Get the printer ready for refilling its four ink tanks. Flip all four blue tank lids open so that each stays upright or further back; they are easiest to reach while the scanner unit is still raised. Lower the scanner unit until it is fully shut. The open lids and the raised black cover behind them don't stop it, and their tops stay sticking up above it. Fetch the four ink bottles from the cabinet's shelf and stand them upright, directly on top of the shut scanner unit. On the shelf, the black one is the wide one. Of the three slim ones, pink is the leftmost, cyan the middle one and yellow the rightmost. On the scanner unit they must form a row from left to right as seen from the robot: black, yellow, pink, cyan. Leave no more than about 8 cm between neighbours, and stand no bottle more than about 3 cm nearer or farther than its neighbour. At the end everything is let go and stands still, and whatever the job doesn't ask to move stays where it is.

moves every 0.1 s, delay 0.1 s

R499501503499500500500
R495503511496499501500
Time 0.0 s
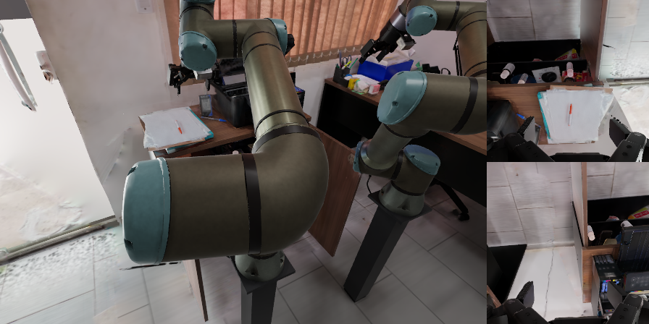C536 R627577526480586547408500460087 L462578452480587545409500459087

R488506523491499501500
R479511535487498500500
R468520545484498498500
R455531551483497497500
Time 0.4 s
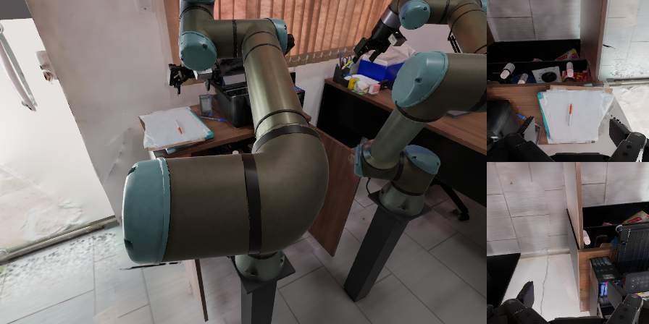C536 R621581537479592533409494459087 L462578452480587545409500459087

R441541554483497495500
R429551551484497492500
R420558545486497490500
R419561534488497489500
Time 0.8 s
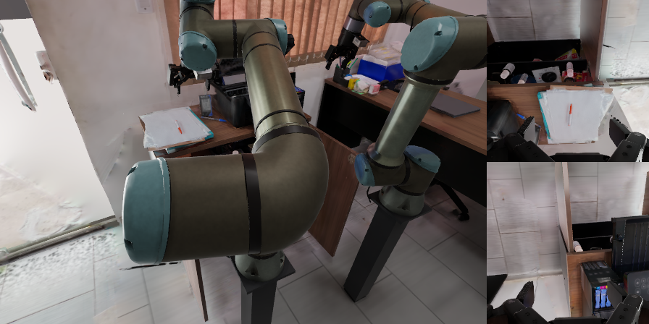C536 R596599556487598513410493457087 L462578452480587545409500459087

R424558524491497490500
R438548514494497491500
R460532507497498495500
R482514503
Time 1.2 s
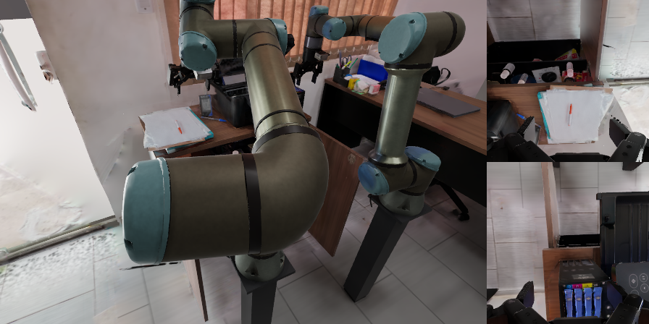C536 R573617562498600503411499454087 L462578452480587545409500459087

R496503501
hold
hold
hold
R498502501500500500478
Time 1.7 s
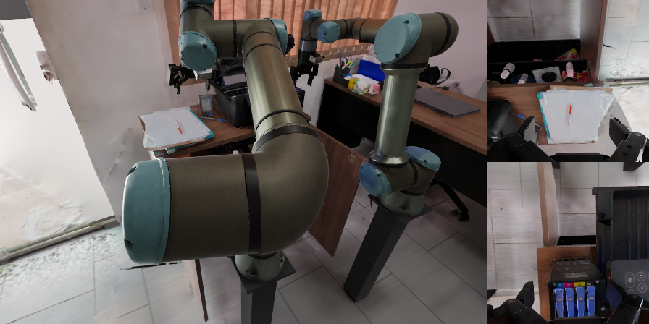C536 R572618562498600503411499454087 L462578452480587545409500459087

R498504501500500500478
R498505501500500500479
R498505500500500500495
R498505500
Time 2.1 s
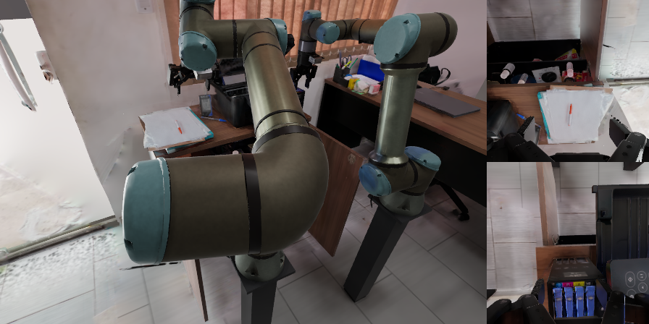C536 R571619563498600503411499454065 L462578452480587545409500459087

R498505500
R499505500
R499505500
R499504500
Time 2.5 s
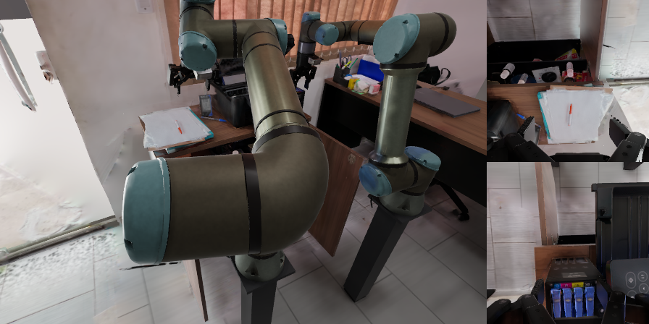C536 R571620563498600503411499454066 L462578452480587545409500459087

R499504500500499499500
R499504500
R500504500
R500504500
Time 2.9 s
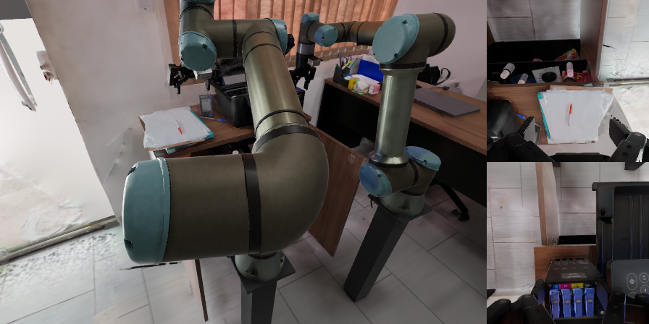C536 R571621563498600503411500454066 L462578452480587545409500459087

R499504500
R499504500
R499504500
R499504500
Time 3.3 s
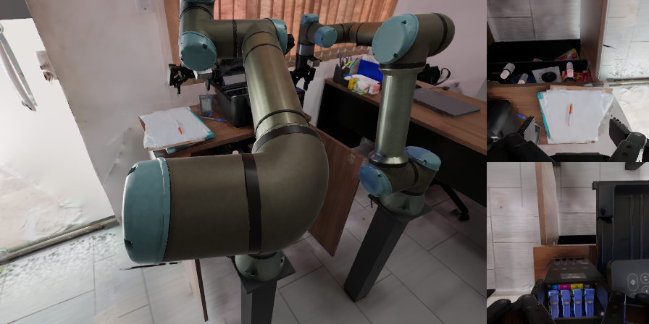C536 R570622563498600503411500453066 L462578452480587545409500459087

R499503500
hold
hold
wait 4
R500500500500499500479
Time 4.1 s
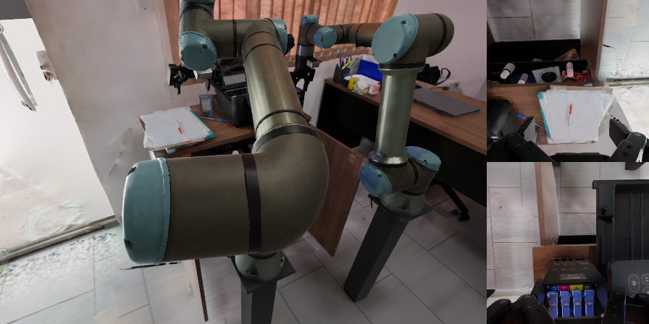C536 R570623563498600503411500453066 L462578452480587545409500459087

R500500500500499500479
R500499500500500500479
R501499500500500500488
R500496501500500500488
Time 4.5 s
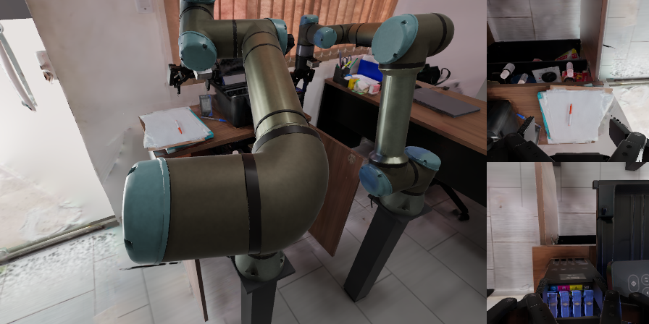C536 R570623563498600503412500453057 L462578452480587545409500459087

R500493501500500500488
R499489503501500501490
R498486504
R497484506504500502490
R496482508505500503490
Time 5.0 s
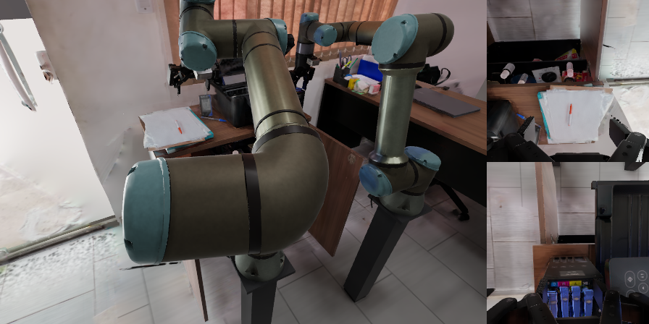C536 R570620563498600503412500453057 L462578452480587545409500459087

R496484510506500503490
R495485511506500504490
R496488509505500503490
R498493504503500502490
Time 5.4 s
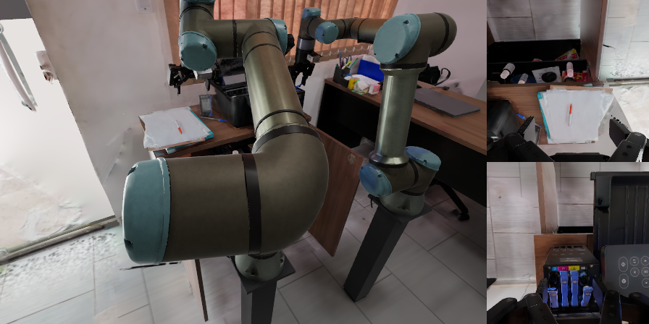C536 R568615567494599511412499453057 L462578452480587545409500459087

R500497501
R500497501
R500497501
R500497501
R500497501
R501498500
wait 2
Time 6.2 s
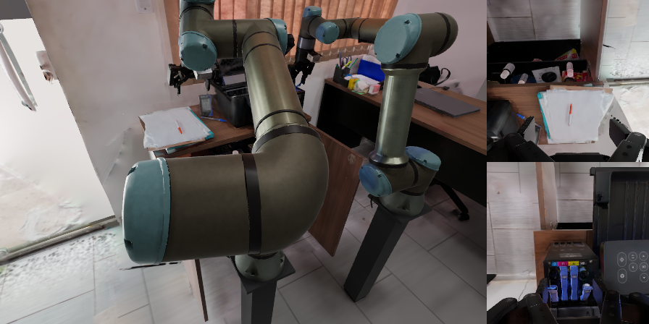C536 R568614567493599511412499453057 L462578452480587545409500459087

hold
hold
R501498500500500499514
R501498500500500499508
R501498500500500499508
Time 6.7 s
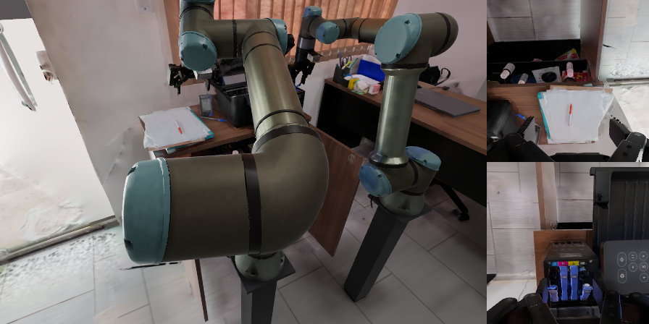C536 R568614567494599512412500453064 L462578452480587545409500459087

hold
hold
hold
hold
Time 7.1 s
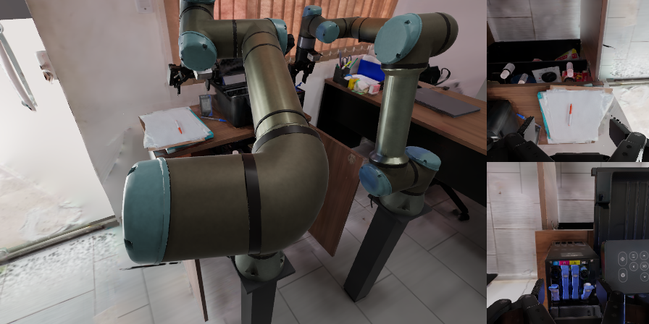C536 R568614567494599511412500453065 L462578452480587545409500459087

hold
R502509496498500499500
R506525487493500497500
R508532483491500495500
R506522489493500497500
R502508497
R501502500
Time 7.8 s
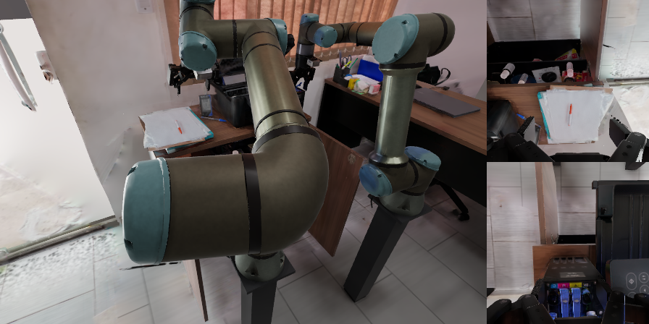C536 R570622563498600503412499453065 L462578452480587545409500459087

hold
hold
hold
R500501500500500500460
R500501500500500500460
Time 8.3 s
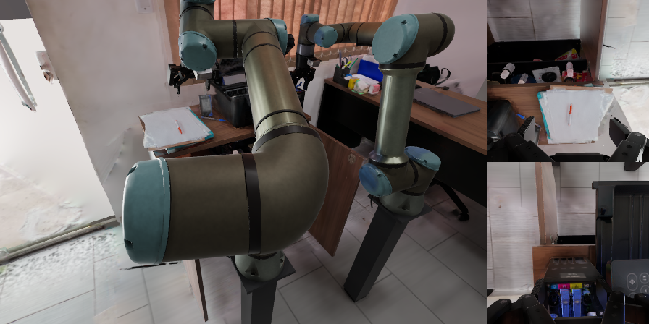C536 R570622563498600503412499453065 L462578452480587545409500459087

R500501500500500500460
R500500500500500500467
R500500500500500500482
R501500500500500499488
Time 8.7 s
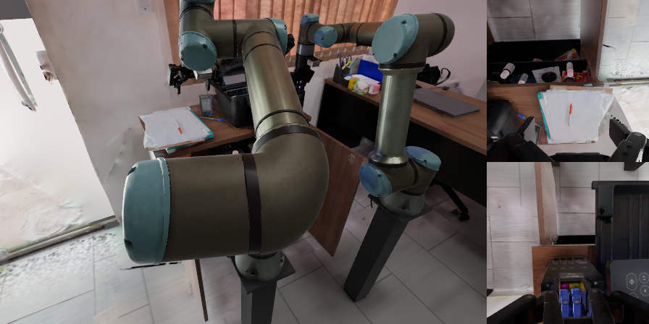C536 R570622563497600503412499453027 L462578452480587545409500459087

R500497500500500499488
R500494501500500499488
R499489503501500500490
R499486504502500501490
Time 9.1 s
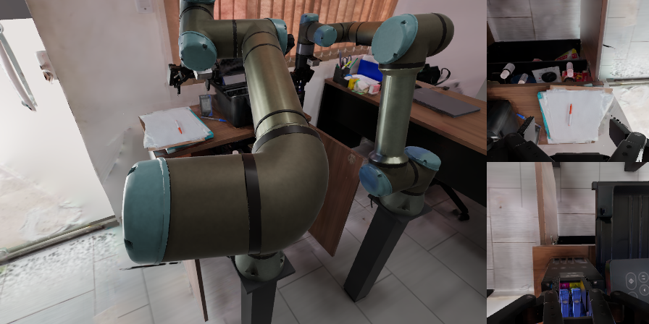C536 R570621563498600503412500453027 L462578452480587545409500459087

R497484506504500502490
R497482508505500503490
R496482510507500503490
R495483511507500504490
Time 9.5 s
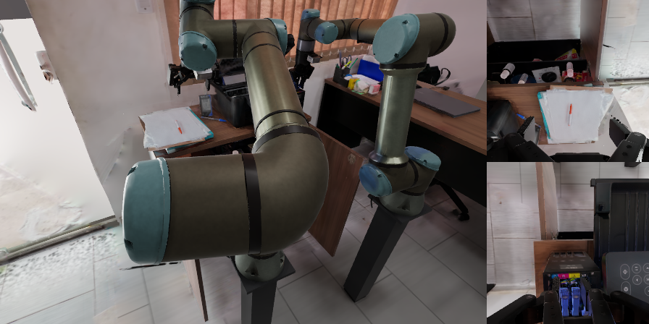C536 R569616565496600507412499453027 L462578452480587545409500459087

R494485512508501504490
R494487512507501504490
R494489513507500503490
R494491513507500503490
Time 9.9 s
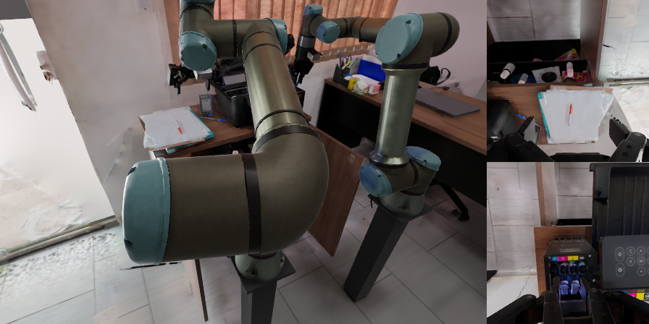C536 R567612569491598516412499453027 L462578452480587545409500459087

R496494509505500502490
R496496508504500502490
R496496509504500502490
R496496510505500502490
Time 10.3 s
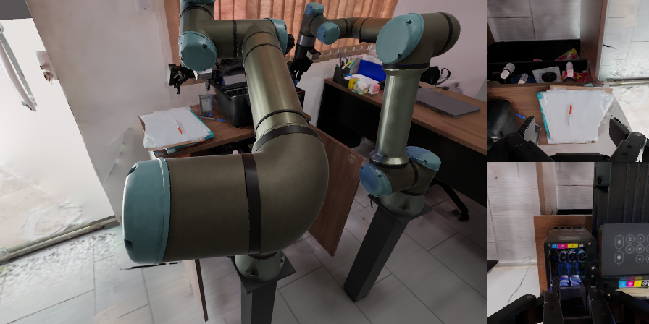C536 R565610572489597520412500453027 L462578452480587545409500459087

R496498509504500502490
R497499508503500502490
R497499508503500502490
R497500507503500501490
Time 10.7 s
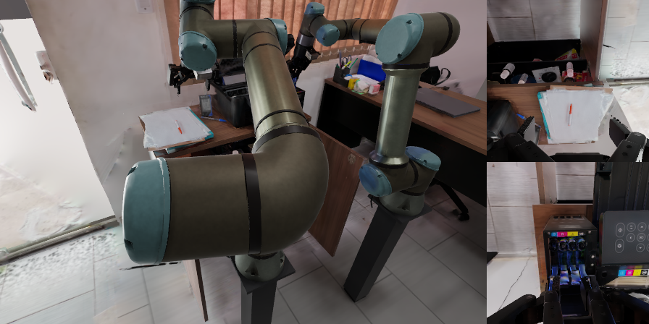C536 R563609575486596526412499453027 L462578452480587545409500459087

R498500506503500501490
R498501506
R499501505502501501490
R499502505
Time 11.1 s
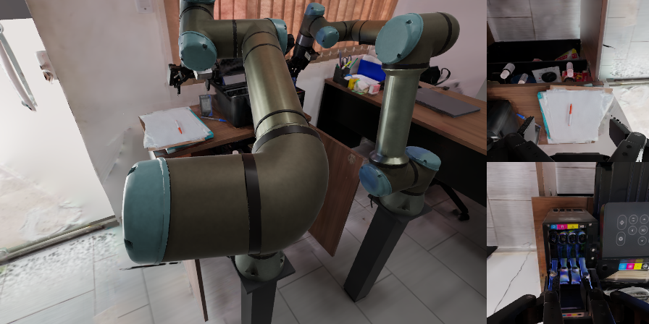C536 R562609577484595528412500453027 L462578452480587545409500459087

R499502504502500501490
R499502504
R499502504502500501490
R500502502
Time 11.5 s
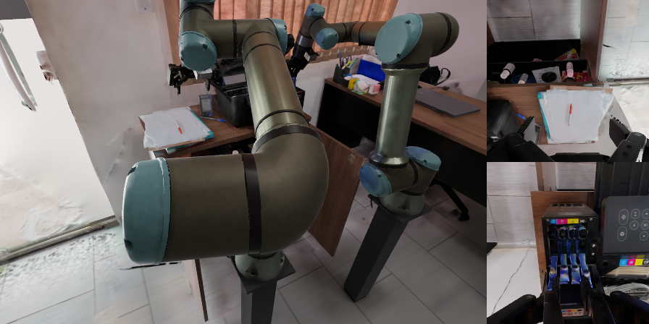C536 R561609579483594531412500453027 L462578452480587545409500459087

R500502502
R501502501
R500502502
R500502503501500500490
R500503503
